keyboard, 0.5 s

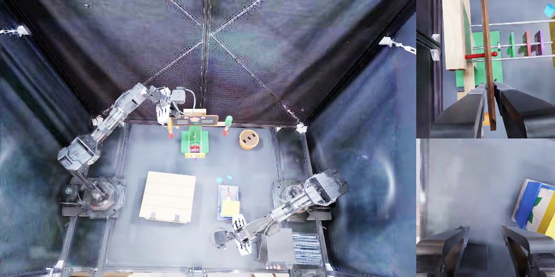R 185 1112 57, -3 100 0, -18 -1 98, 42. L -84 894 523, 54 84 3, 4 1 -100, 5. Camera 1229, 5 91 42, 100 -5 0

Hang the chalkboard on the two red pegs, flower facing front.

L> f5 w15 x5
